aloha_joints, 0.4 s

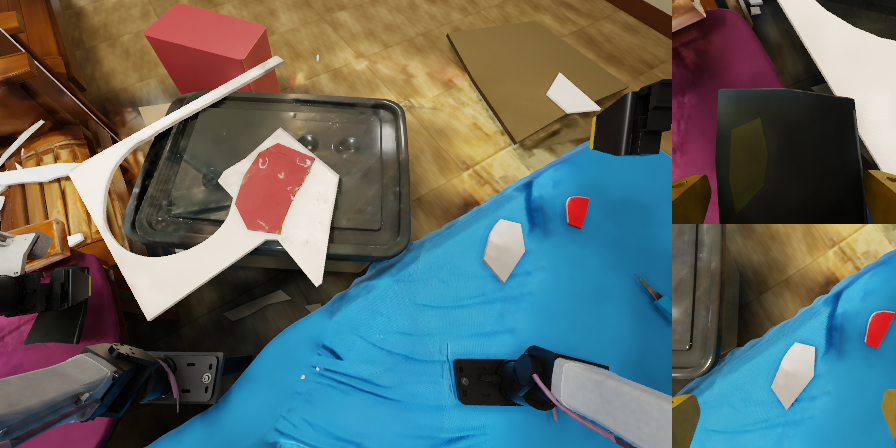R joints -13 76 96 -81 -7 -11, 277 -355 325, 49 0 -87, -1 -100 0, 94. L joints 62 77 44 -48 11 51, 138 499 71, 24 3 -97, 16 -99 1, 77. Camera 53 -1 574, 40 1 -91, 1 -100 0
[1.076, 1.351, 0.762, -0.838, 0.193, 0.895, 0.81, -0.228, 1.326, 1.679, -1.419, -0.114, -0.191, 1.00]

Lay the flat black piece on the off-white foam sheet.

[0.896, 1.268, 0.720, -0.917, 0.231, 1.105, 0.58, -0.228, 1.326, 1.679, -1.419, -0.114, -0.191, 1.00]
